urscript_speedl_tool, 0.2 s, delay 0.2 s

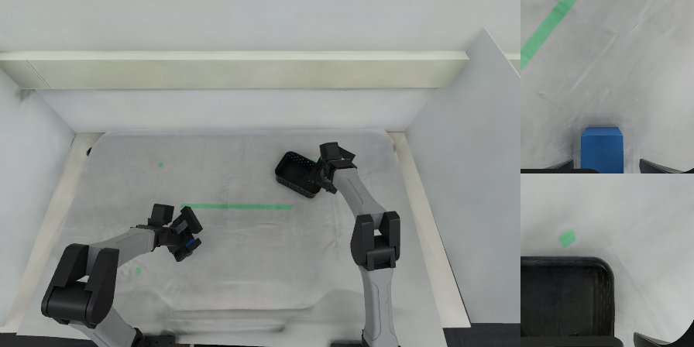R 243 919 460, 13 90 41, 86 10 -50, 61. L -260 960 240, 39 90 22, 55 -4 -83, 73. Camera 986, 1 87 49, 100 -1 0

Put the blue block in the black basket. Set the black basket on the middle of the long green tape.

speedl(in_tool([-0.002, -0.001, 0.033, 0.00, 0.00, 0.00]), a=5) # right
rq_move(45) # right
speedl(in_tool([0.000, 0.005, 0.001, 0.00, 0.00, 0.00]), a=5) # left
rq_move(2) # left
